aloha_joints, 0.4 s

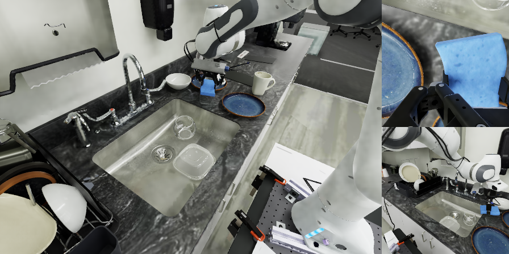R joints -9 21 -15 -109 0 134 49, 590 -262 94, 4 -10 -99, 96 29 1, 60. Camera 203 456 543, 42 -63 -66, -81 -59 5
[-0.149, 0.375, -0.263, -1.897, -0.002, 2.339, 0.862, 0.69]

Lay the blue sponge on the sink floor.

[-0.152, 0.370, -0.260, -1.888, -0.001, 2.314, 0.865, 0.23]
